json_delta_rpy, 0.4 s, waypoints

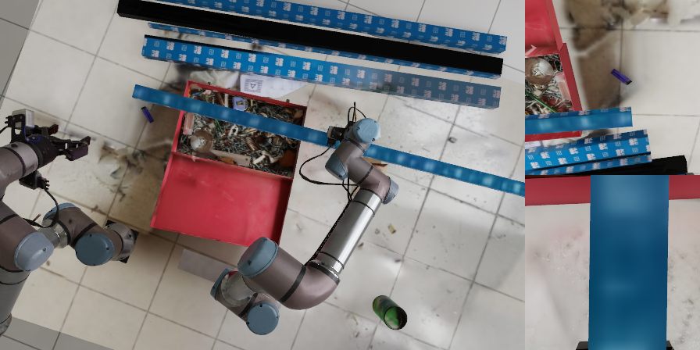R 690 -366 150, 0 0 -100, 99 13 0, 51. L 366 381 530, 48 -1 -88, -1 100 -2, 88. Camera 414 -140 1511, 4 1 -100, 37 -93 1

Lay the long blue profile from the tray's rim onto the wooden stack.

{"right": {"position": {"x": -83.0, "y": -13.2, "z": -11.4}, "rotation": {"roll": 0.2, "pitch": -0.5, "yaw": -2.1}, "grip": 0.12}, "left": {"position": {"x": 0.0, "y": 0.0, "z": 0.1}}}
